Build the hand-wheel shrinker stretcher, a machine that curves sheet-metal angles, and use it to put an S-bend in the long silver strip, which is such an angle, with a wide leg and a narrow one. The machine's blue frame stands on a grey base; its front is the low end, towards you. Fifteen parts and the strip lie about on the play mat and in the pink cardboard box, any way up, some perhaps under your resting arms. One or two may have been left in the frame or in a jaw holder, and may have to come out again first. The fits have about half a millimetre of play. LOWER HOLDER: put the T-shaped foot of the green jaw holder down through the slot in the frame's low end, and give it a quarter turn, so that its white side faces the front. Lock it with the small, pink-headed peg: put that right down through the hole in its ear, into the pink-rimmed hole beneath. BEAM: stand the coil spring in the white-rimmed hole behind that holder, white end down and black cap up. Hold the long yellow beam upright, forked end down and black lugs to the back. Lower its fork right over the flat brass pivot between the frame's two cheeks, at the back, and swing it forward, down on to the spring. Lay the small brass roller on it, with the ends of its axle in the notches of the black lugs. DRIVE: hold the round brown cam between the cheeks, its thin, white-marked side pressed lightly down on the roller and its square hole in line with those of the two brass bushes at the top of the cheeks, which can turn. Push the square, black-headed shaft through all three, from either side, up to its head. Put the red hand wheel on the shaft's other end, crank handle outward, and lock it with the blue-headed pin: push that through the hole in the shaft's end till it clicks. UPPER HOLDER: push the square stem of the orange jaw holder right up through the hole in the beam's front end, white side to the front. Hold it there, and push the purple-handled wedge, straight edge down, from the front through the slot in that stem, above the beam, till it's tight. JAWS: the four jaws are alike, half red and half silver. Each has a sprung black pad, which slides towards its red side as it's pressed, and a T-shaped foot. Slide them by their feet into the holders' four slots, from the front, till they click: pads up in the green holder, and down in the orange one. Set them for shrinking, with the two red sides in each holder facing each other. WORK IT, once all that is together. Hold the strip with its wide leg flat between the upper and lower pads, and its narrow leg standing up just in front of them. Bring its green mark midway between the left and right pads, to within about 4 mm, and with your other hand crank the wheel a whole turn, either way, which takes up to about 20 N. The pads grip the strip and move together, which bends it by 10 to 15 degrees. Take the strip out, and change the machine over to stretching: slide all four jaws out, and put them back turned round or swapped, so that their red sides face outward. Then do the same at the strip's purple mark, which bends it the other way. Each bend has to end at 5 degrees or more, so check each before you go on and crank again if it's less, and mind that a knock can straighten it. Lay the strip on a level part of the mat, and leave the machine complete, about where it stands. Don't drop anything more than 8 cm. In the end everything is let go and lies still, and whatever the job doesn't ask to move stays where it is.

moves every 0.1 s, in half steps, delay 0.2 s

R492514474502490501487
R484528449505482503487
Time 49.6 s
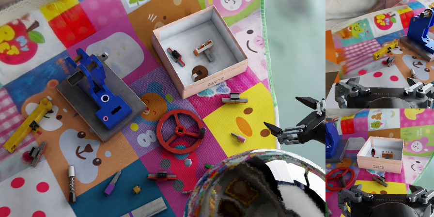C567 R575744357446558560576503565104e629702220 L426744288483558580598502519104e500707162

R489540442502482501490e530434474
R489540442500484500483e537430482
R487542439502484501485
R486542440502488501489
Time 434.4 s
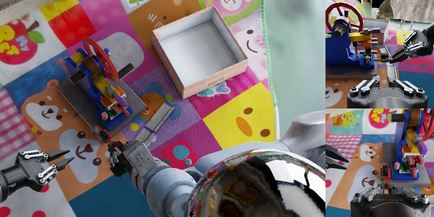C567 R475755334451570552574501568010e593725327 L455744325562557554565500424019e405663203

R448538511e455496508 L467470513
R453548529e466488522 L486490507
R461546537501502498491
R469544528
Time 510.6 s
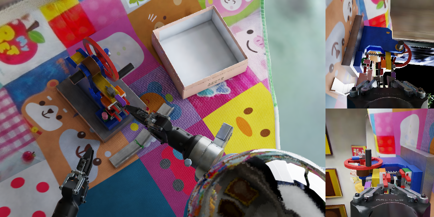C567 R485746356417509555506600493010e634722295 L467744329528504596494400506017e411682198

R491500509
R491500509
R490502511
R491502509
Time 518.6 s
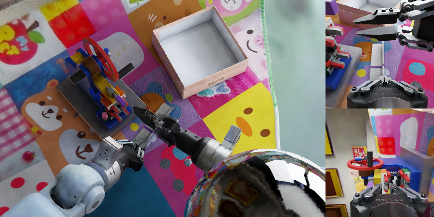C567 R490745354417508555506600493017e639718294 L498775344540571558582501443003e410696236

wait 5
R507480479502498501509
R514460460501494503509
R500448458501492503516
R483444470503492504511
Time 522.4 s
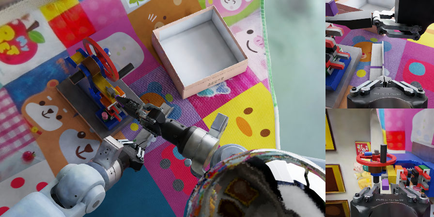C567 R481736356415508552506600494014e633722299 L498775344540571558582501443003e410696236

R500498500500500500487
R500498500500500500487
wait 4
R496498503
R493500506
R495500506
R496500505
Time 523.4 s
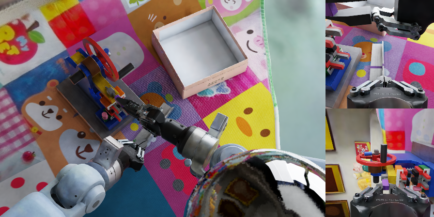C567 R480736356415508552506600494014e633722299 L498775344540571558582501443003e410696236

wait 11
R499500502
R500498500
R500498500500500500514
R500498500500500500508
R500498500500500500506 Le493486510
Le492484512
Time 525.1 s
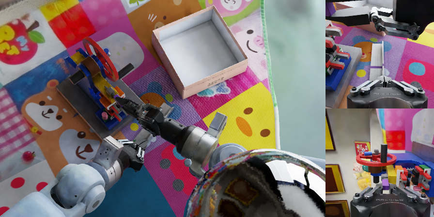C567 R480736356415508552506600494022e633722299 L498775344540571558582501443003e410695236

R509498495
R518498491
R539496478
R557494467
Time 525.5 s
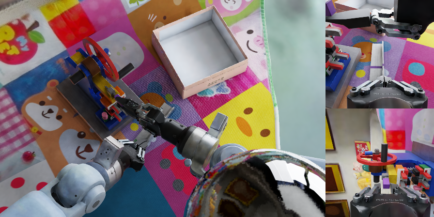C567 R481736355415508552506600494022e635720298 L499775344540571558582501443003e409694238

R538496476 Le494488508
R512482497510494498500 Le493486510
R503464512523486498500
R503468517531482495500
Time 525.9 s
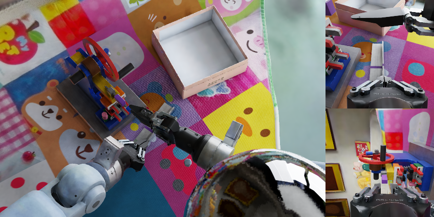C567 R488735350414508550507600497022e642714298 L499775344540571558582500443003e409693238

R503482517532482493500
R505490518533482491507
R506490520533482491507
R505490522534482494507 Le496488509
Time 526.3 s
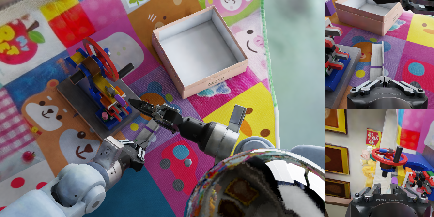C567 R489729353408501539510597521023e645709304 L499775344540571558582500443003e408692239

R506492525534482494500 Le495486511
R507496528533482491505
R507494528533482491500
R507492528532482493505
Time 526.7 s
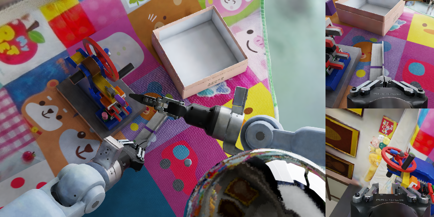C567 R489727356403498525510589545031e646704311 L499775344540571558582500443003e408691240

R506494529532482493500
R505496531533482491500
R505496531533482491500
R506498529533480491500e487496523 Le496488509
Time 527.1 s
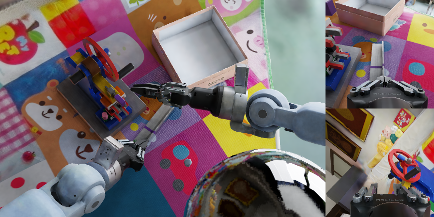C567 R490725360401499510506575566035e645700316 L499775344540571558582500443003e408690241

R508500530532480493500e485500524 Le495488511
R506496534531482495500
R505498533532482493500
R504500530532482493500
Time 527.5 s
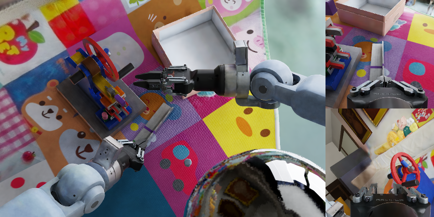C567 R491724364400504496499557582035e642699322 L498775344540571558582501443003e407689241

R504500530532482493500
R503502528532482493500
R503502528532482493500
R501504527532482493500 L502496501
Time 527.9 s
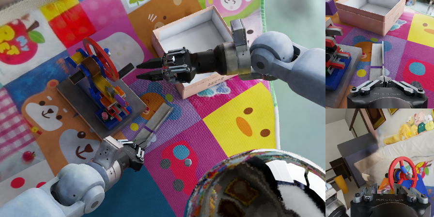C567 R492724369402512483489536593035e638697328 L498775344540571558582501443003e407689242

R501504527532482493500 L500490500
R502504525531482495500 L500476500e494482504
R500504524531480495500 L499464502e490476502
R499508522532480493500 L495454502504510491498
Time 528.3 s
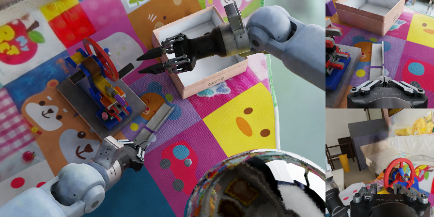C567 R492725373406522474477514596035e632695335 L499774343540571557582500443003e407687241

R498508523532482493500 L494450499504522482498
R500510520530482492500 L471456500503528484498
R499510517530480492500 L463456503500530485498
R497508512528482493500 L449460505499520497498
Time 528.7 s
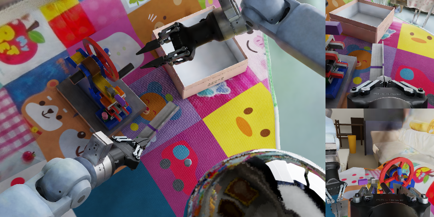C567 R493727377412534468463494593035e627693341 L499764342556565551572491431003e404681239

R496508509521488497500 L444462511498510508498
R497508505515490496500 L455464506500508509498
R499510502511492496500 L464468507501506507498
R498502504507496499500 L475482506500504504498
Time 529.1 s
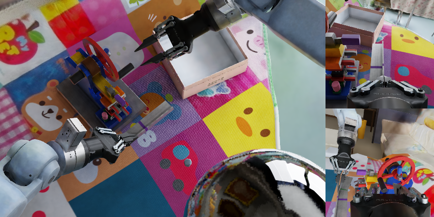C567 R492728379416543466455481587035e623691344 L492758341562566543564489424003e402675237

R497512501507496499500 L479488512503498508498
R496516500508494497500 L478492514505494509498
R496516500508494497500 L482490511505494509498
R496512503507496499500 L485492508506496507498
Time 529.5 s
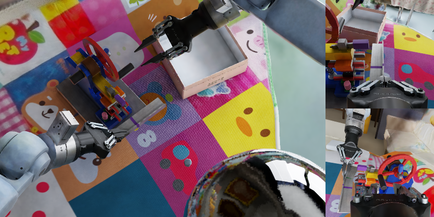C567 R491730379419547465451476583035e621691345 L487755343558569543565493424003e402672236

R497512501504496500500 L488490508504496506498
R496512500503496499500 L488492508504496506498
R497512501505496498500 L489490510505496504498
R497510501505496498500 L488492508505496504498
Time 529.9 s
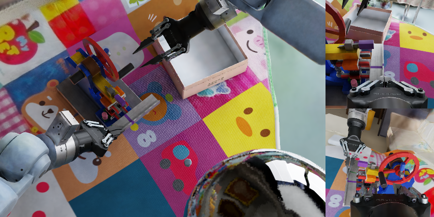C567 R491732380420548465448472581035e620691346 L484754344553571546568497426003e401671235

R497506501 L491494505
R498504499 L496496503
L496496503
L496496503
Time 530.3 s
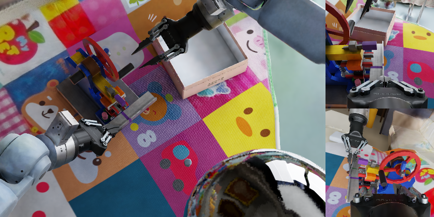C567 R490733380421550465447471579035e619691347 L483754345552571548569499428003e401671234

L496496503
L496496503
L496496503
hold
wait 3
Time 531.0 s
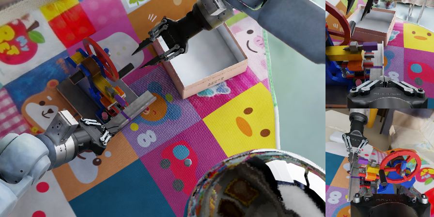C567 R490734380421550465446471579035e618691347 L483753345551571549569500428003e401671234

R493506497
R485510493
R487508494
R489506495
R488508497
R487508494
